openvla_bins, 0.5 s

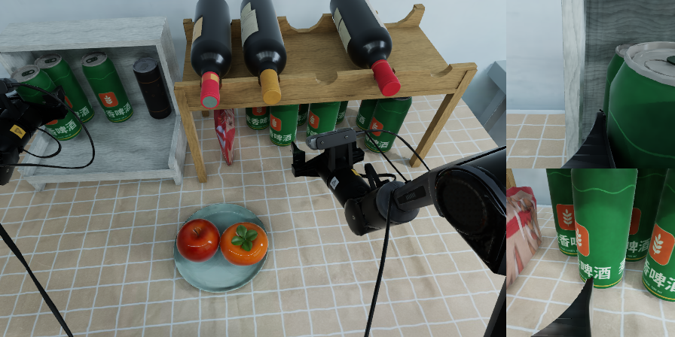R 129 -53 683, -25 -57 79, 96 -23 14, 81. L -439 -157 670, -4 -70 71, 100 -8 -3, 65. Camera 595, -3 -62 -79

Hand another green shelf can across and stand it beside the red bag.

104 136 108 127 112 108 252 162 137 98 129 141 144 129
